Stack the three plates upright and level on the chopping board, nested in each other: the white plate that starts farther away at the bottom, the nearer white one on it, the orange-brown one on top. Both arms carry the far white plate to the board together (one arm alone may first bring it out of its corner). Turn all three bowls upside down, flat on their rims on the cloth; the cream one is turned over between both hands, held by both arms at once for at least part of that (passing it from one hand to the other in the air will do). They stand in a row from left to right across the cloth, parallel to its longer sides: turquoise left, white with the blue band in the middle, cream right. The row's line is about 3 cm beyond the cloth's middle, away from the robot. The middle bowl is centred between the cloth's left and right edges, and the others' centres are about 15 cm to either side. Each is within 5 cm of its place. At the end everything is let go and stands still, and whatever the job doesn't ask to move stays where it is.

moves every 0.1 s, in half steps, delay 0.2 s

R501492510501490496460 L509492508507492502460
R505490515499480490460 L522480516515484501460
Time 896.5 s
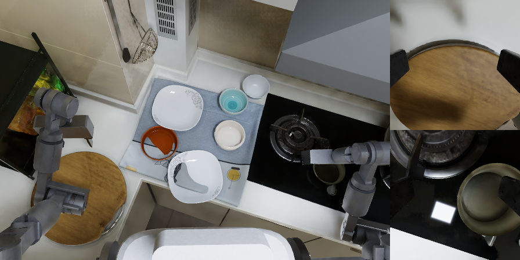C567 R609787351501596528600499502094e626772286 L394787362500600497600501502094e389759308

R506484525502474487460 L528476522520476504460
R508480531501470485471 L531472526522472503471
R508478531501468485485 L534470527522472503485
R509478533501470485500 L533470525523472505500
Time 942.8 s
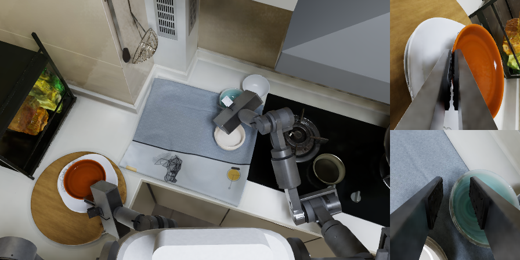C567 R527789407471573561573475564028e585768299 L410784313428559536480433571001e432778230

hold
L500512500
L500524500
L500528500499500498499
L500528500e471510507
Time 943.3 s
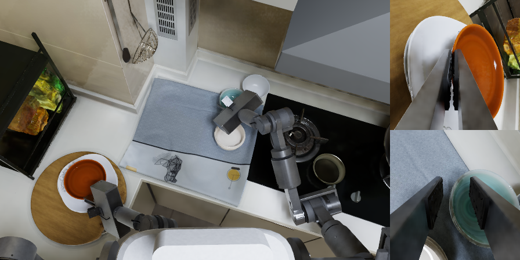C567 R527789407471573561573475564028e585768299 L410786314429560536479432571001e431778230

L500526500e466510513
L500520500
L502518499
L499518498499500498499
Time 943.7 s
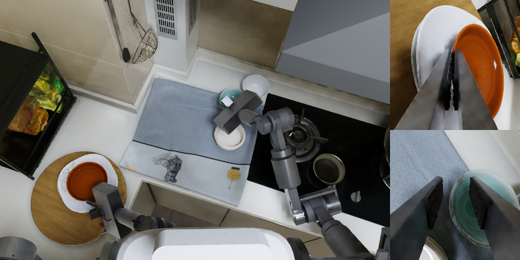C567 R527789407471573561573475564028e585768299 L410792313429561536478433571001e427779230

L500510500
L500504500500500500514e490504509
L500500500502498499512e490504509
L501500502500500500506
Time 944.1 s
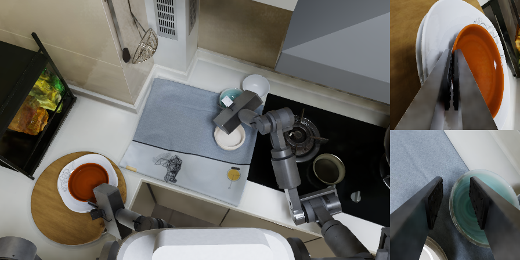C567 R527789407471573561573475564028e585768299 L410794313429561535478433571007e426779230

hold
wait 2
L501496496
L501490491
L503482484
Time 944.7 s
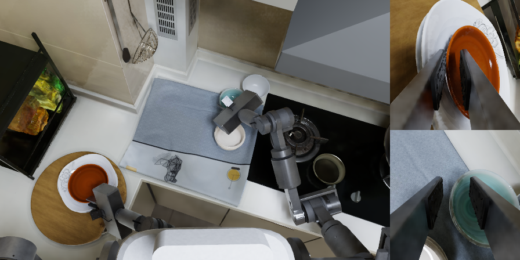C567 R527789407471573561573475564028e585768299 L410794313429561536478433571013e425780230

L506476479
L506474481500500500512
L504474486500500500512
L502486493
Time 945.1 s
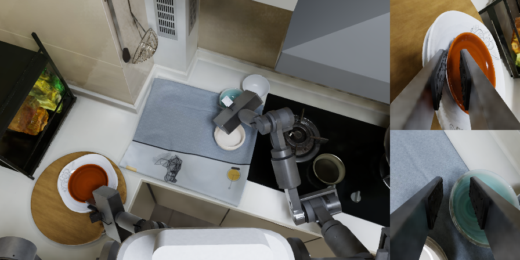C567 R527789407471573561573475564028e585768299 L411789310429561536479433571022e426779230

hold
hold
hold
R500512500
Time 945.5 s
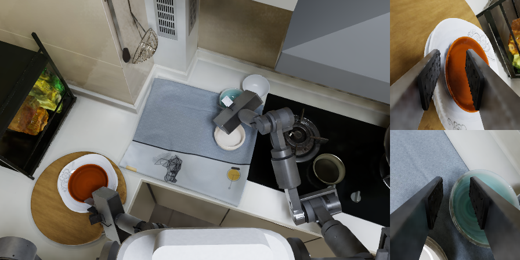C567 R527789407471573561573475564028e585768299 L411787309429561536479433571025e427779230

R500524500
R500530500
R500526500
R503524501
R503526503
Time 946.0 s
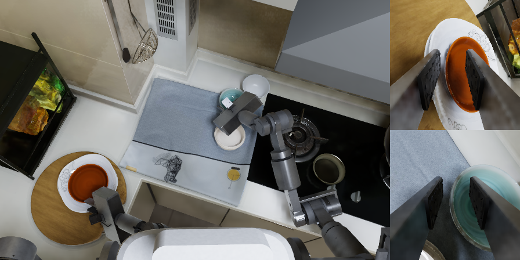C567 R527794408471573561573476564028e586769297 L411787309429561536479433571025e427779230

R506528504
R503516503
R501506502502500499472
R500500500502500499472
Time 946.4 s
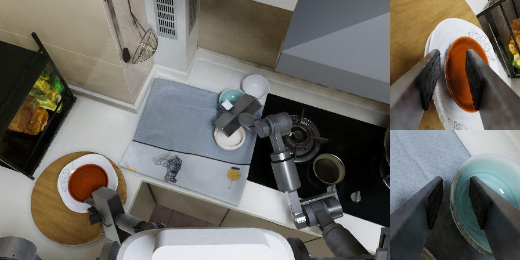C567 R528799409471573561573476564028e587770296 L411787309429561536479433571025e427779230

R500500500500500500491
R500500500500500500495
R500500500500500500495
R500500500500500500495
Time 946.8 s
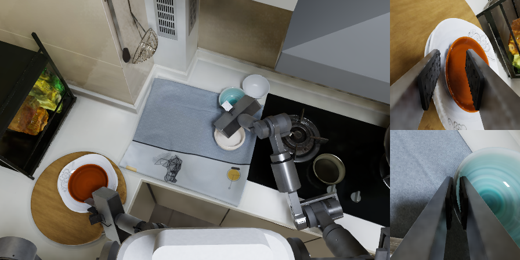C567 R528800408471573561573475564006e587770296 L411787309429561536479433571025e427779230

R500486500
R500474500
R500460500
R500450500
R501444502
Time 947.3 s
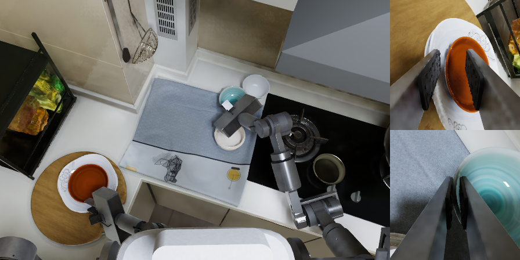C567 R528796408471574561572475564006e587769298 L411787309429561536479433571025e427779230

R501440502
R499448503
R498464501
R498480501
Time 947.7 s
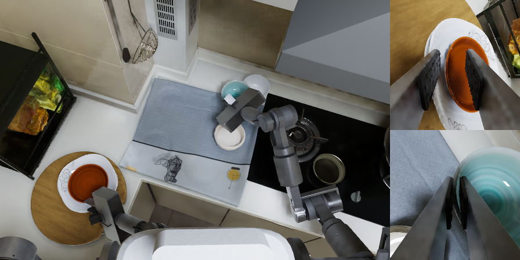C567 R529784408472574561573475564006e586766301 L411787309429561536479433571025e427779230

R500494500
hold
hold
hold
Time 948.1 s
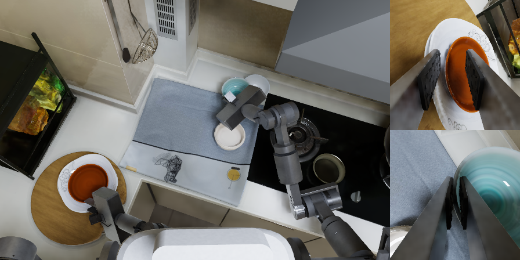C567 R529782408472574561573475564006e585765303 L411787309429561536479433571025e427779230

R500500500497502505495e499498503
R501504497487508517495e499496504
R501506491475514533495e498494507
R500498487465518549495e500492506
R497486484457522562495e501490510
R495466485452524572495e502490512
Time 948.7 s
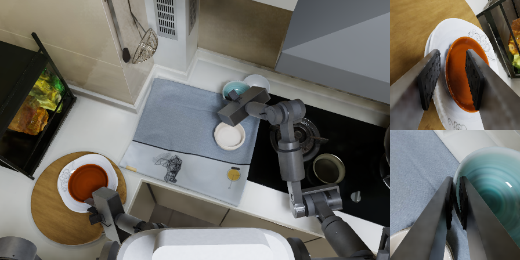C567 R529782406459575552581504558006e585764304 L411787309429561536479433571025e427779230

R498444486449522577495e502488514
R507420489451520583495e504488513
R518396492454518586495e506490513
R536384495458514585495e508490512
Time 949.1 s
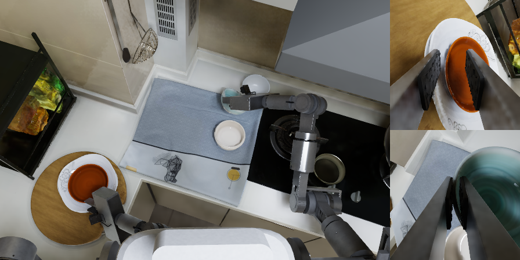C567 R528770403426557535567567532006e585762307 L411787309429561536479433571025e427779230

R552382498465510581495e508490512
R561388499471506573495e509492510
R560408497479502559495e509492510
R554432497487502544495e506496504
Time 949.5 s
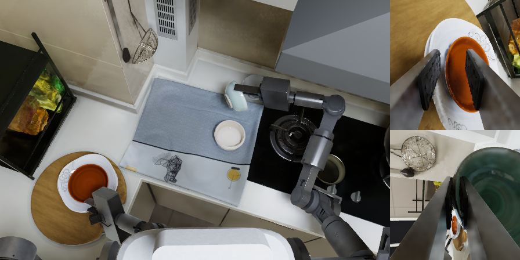C567 R538746402406515531517598504006e587760309 L411787309429561536479433571025e427779230

R533460498493502525495e503498501
R512486498499500509495e500500500
hold
hold
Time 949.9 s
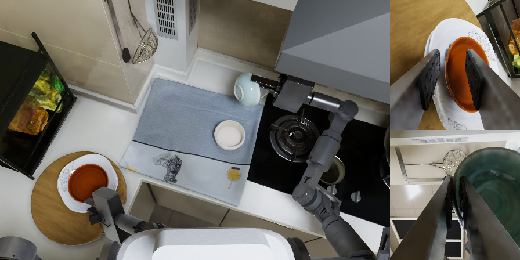C567 R546736402405497532496600498006e588759310 L411787309429561536479433571025e427779230

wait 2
L505500515502504499500e497502505
L520500550507514496500e494504519
L545500595511528490500e486508536
L573494634517542486500e482510554
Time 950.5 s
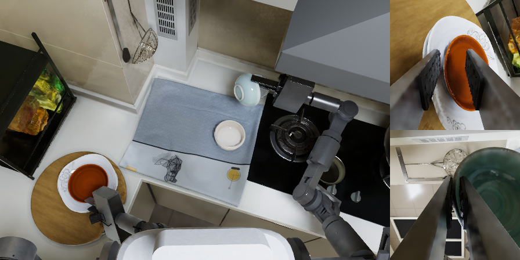C567 R546736402405497532496600498006e588759310 L413787313432561540480432571025e426780232

L601482654520554483500e475510567
L630466666524562482500e472508581
L653448661527564479500e470506590
L667434639529566478500e468500590
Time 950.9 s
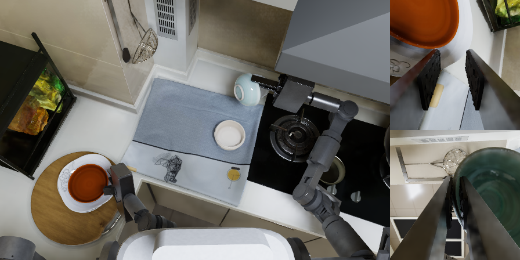C567 R546736402405496532496600498006e588759310 L431785340456561566495425566025e423781243

L679418618529568478500e467496593
L673408587527564479500e470490590
L661408557525558479500e471488585
L638412531522550482500e473486574
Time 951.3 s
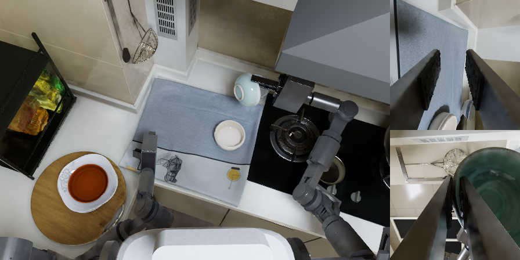C567 R546736402405496532496600498006e588759310 L467771368504549587511413548025e416781261

L616422513518542484500e478484562
L583440503513530487500e483488545
L546464500508518493500e490492526
L516486499503506497500e495498510
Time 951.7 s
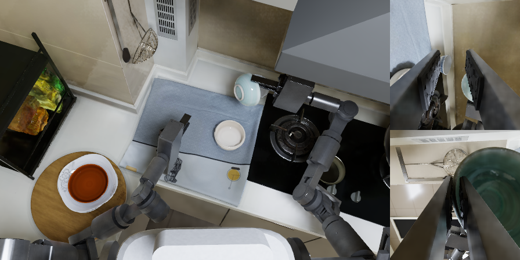C567 R546736402405496532496600498006e588759310 L495754375540533585513406530025e412778275

hold
hold
hold
hold
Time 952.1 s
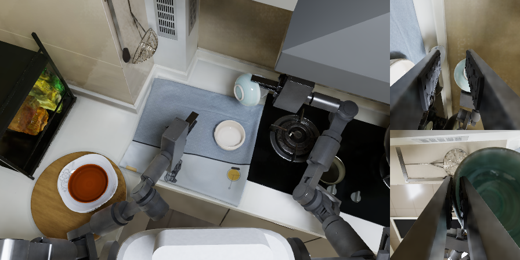C567 R546736402405496532496600498006e588759310 L499751374546530584512405527025e410777279

L505502503500502500500e498498507
L524506509498508501500e497494518
L545510517496516499500e500488532
L561510525495522497500e500482544
L570508528494524496500e500478552
L573502531491524492500e500472559
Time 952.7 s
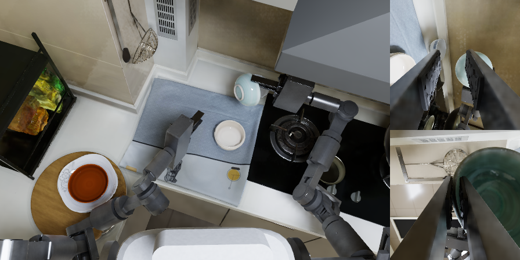C567 R546736402405496532496600498006e588759310 L508753377555532578514405529025e410775285

L570494534490524489500e501468563
L562488535489524485500e500466559
L552478538488520483500e500466557
L541470535490516482500e502466550
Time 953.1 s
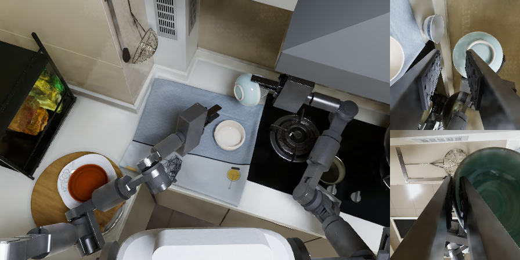C567 R546736402405496532496600498006e588759310 L522753384570532564513406533025e410769297

L534466533491512484500e502470544
L521470527493508485500e502476533
L512480517497504490500e500486519
L504494507e501494508
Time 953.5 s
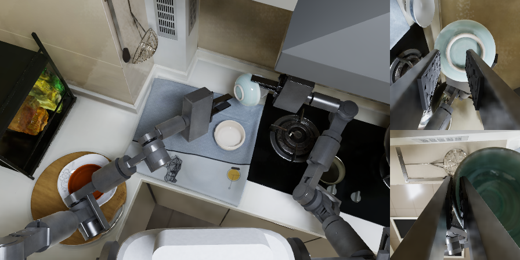C567 R546736402405496532496600498006e588759310 L529748390578528555506408538025e410764305

hold
hold
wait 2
L500500500500500500540
L500500500500500500540
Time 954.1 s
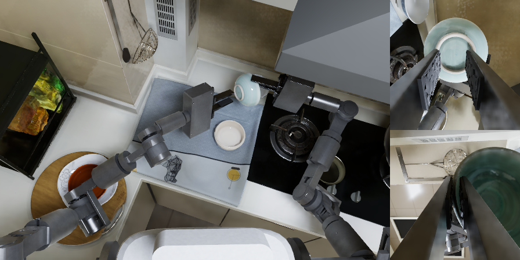C567 R546736402405496532496600498006e588759310 L530746392580526554503408539025e410762307

L499500498500500500523
hold
hold
hold
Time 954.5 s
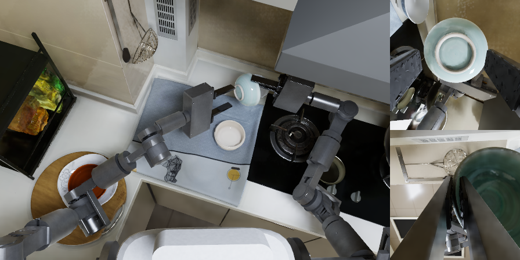C567 R546736402405496532496600498006e588759310 L530746392580526554503408539066e411762307

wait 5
L518502511e515494506
L548510526e544486511
L553510527e549486509
L527500512e525492505
L503496503
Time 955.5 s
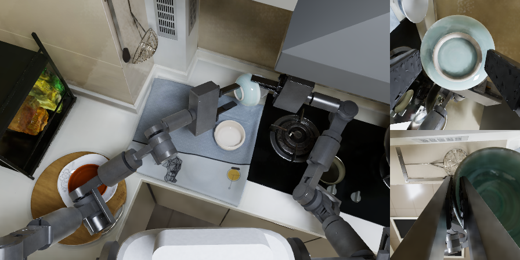C567 R546736402405496532496600498006e588759310 L537748395580527554504408540066e415761308

L500500500
hold
hold
L500500500500500500460
L500500500500500500460
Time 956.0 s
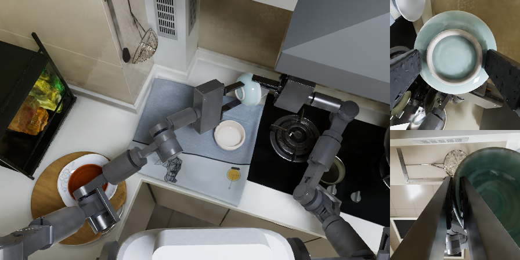C567 R547736402405496532496600498006e588759310 L538748396580526554503408540066e417760309

L500500500501500502460
L500500500500500500460
L498502501500500500460
hold
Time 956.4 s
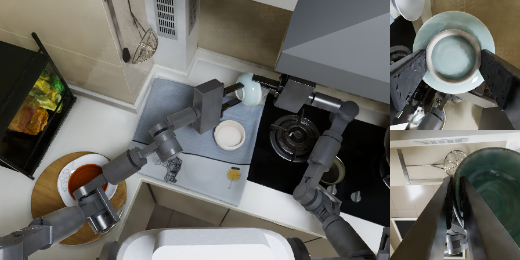C567 R547736402405496532495600497006e588759310 L538747396580526554503408540054e417760309

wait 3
R500500500500500500523
R500500500500500500523
R500500500498500501513
hold
hold
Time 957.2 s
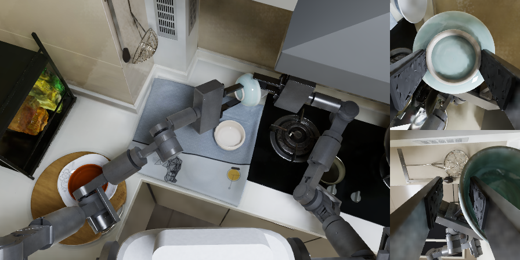C567 R547736402405496532495600498028e589759310 L538749396579527554504408540054e417760309

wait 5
R520504510e518496509
R561510525e552488525
R569506526e559484527
R541500516e534490514
R509500503
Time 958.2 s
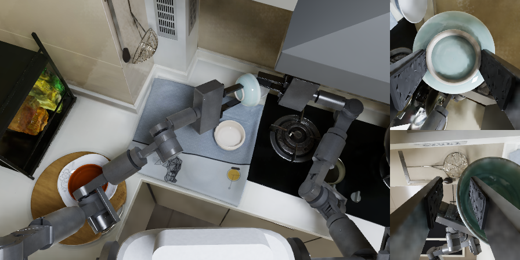C567 R556737406405497532495600497028e594758313 L538749396579527554504408540054e417760309

hold
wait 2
L499508503501500504490e502500499
L490530509501500516490e502494508
L477558520502500531490e500484519
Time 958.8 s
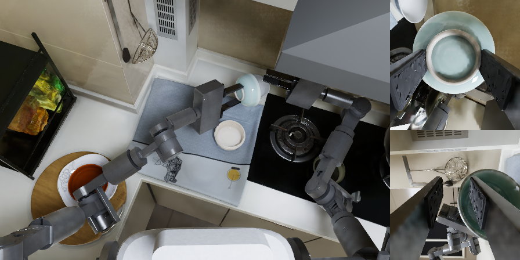C567 R558737407406496533495600498028e597757314 L538749396579528554505408540054e417759310

L462578527502502544490e497476528
L443594531501506554490e495468537
L424602531499510561490e494462540
L405602525497512568490e495458542
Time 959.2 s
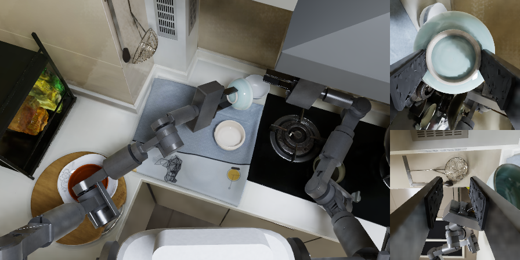C567 R558737407406496533495600498028e597757314 L531763400570547554529412538054e417756314

L386594518494514571490e495454544
L369578511491518570490e493450544
L361558501486520568490e493450542
L360540491482520562490e495450537
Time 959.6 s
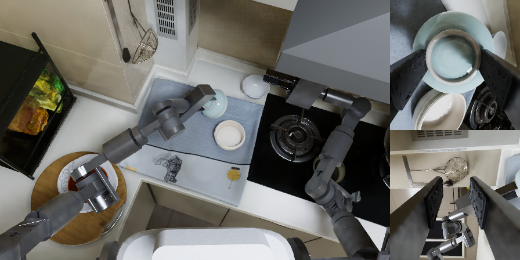C567 R558737407406496533495600498028e597757314 L509784405543578545572440535054e417747323

L367520486480520555490e497452535
L383506481479518547490e497458528
L401494482483516537490e497464524
L427492484485510526490e497474516
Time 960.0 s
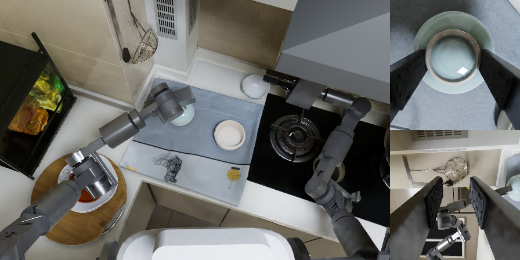C567 R558737407406496533495600498028e597757314 L478791402506596527596487525054e416736331

L457494491490506516490e499484511
L486496496497502505490e499494504
hold
hold
